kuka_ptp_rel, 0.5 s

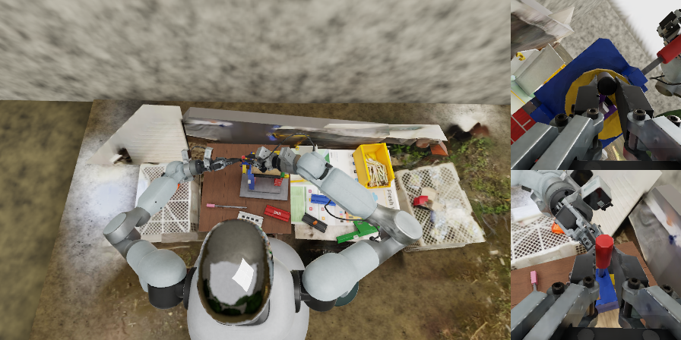R joints -2 34 -33 115 61 -33 -22, 458 25 343, 28 82 -50, 95 -32 0, 13. L joints 25 -45 27 -70 -88 20 67, 481 57 262, 13 -98 17, -64 4 77, 14. Camera 63 -34 1337, 33 1 -94, 3 -100 0

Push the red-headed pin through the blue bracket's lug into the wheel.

R: PTP_REL {A1 -0.03, A2 -0.04, A3 -0.86, A4 -0.23, A5 -0.24, A6 0.89, A7 0.22}
R: GRIP(0.0)
L: PTP_REL {A1 -0.03, A2 -0.07, A3 0.00, A4 0.09, A5 0.00, A6 0.00, A7 0.00}
L: GRIP(0.0)
